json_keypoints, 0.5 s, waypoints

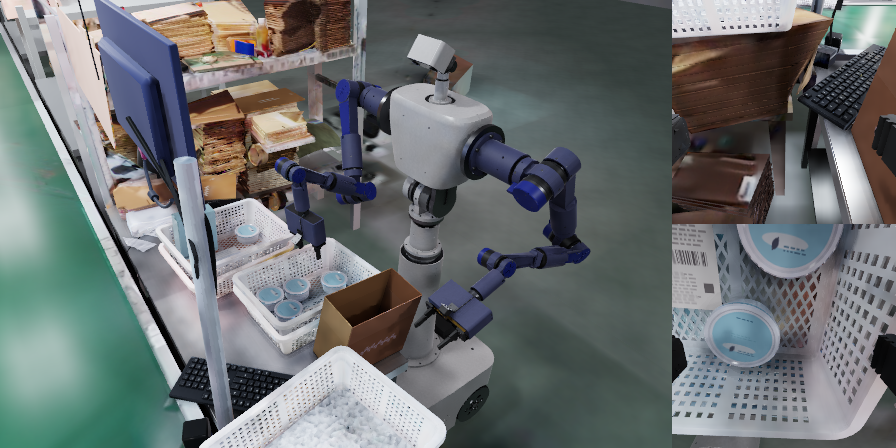R 425 -94 193, -8 4 -100, 14 -99 -6, 82. L 374 421 227, 94 -2 -35, -2 -100 0, 82. Camera 1080 1033 1188, -46 -68 -56, -83 56 0
{"right": {"points": [435.1, -99.2, 312.5, 418.1, -43.5, 195.9, 432.6, -144.3, 190.2]}, "left": {"points": [262.0, 422.7, 269.1, 373.6, 369.9, 227.3, 375.1, 471.8, 227.0]}}

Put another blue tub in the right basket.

{"right": {"points": [421.8, -57.5, 253.5, 409.5, 0.1, 137.2, 415.2, -101.5, 131.0]}, "left": {"points": [261.8, 420.9, 270.5, 373.5, 368.0, 229.0, 375.1, 469.9, 228.6]}}
